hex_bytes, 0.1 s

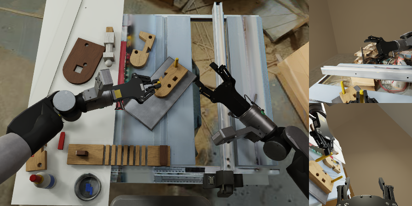R 142 740 333, -69 -8 72, 39 -87 28, 69. L 6 813 340, 94 14 31, 30 9 -95, 9. Camera 909, 0 95 33, 100 0 0

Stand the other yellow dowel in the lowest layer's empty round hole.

8008008008008008000008077F98687EC8267D5FFF
